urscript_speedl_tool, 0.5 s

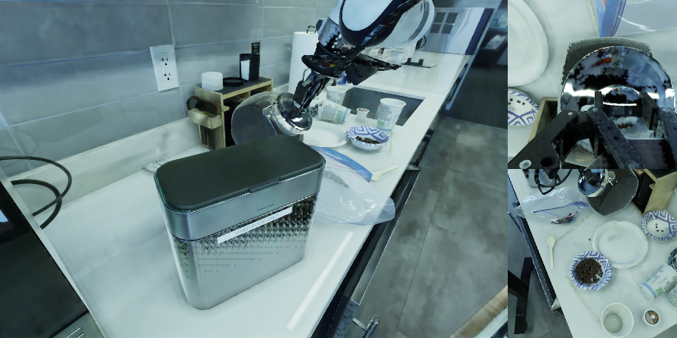R 130 224 649, -30 92 26, -61 2 -79, 42. Camera 405, 1 55 84, 100 -2 0

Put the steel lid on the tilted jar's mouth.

speedl(in_tool([0.000, 0.000, 0.022, 0.01, -0.22, 0.01]), a=5)
rq_move(250)
